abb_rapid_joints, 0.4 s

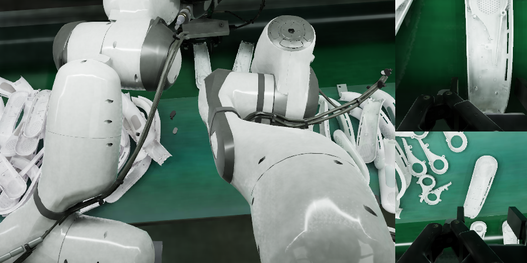R joints -17 -41 43 -165 36 140 -5, 357 -112 213, 23 -1 -97, 2 100 0, 59. L joints -9 54 -8 -75 5 123 -25, 693 39 21, -10 0 -99, -12 99 1, 74. Camera -96 11 939, 47 3 -88, 2 -100 -2
T_ROB_R: MoveAbsJ [-17.5,-41.4,43.3,-164.9,35.6,139.7,-5.1], vmax, fine, tool0;
T_ROB_R: g_MoveTo 58.7;
T_ROB_L: MoveAbsJ [-8.9,54.4,-8.0,-74.6,5.5,123.0,-25.1], vmax, fine, tool0;
T_ROB_L: g_MoveTo 73.7;

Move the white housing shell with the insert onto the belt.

T_ROB_R: MoveAbsJ [-17.5,-41.3,43.3,-164.8,35.6,139.6,-5.1], vmax, fine, tool0;
T_ROB_R: g_MoveTo 58.9;
T_ROB_L: MoveAbsJ [-8.7,51.9,-8.1,-76.3,4.8,122.0,-25.3], vmax, fine, tool0;
T_ROB_L: g_MoveTo 73.8;
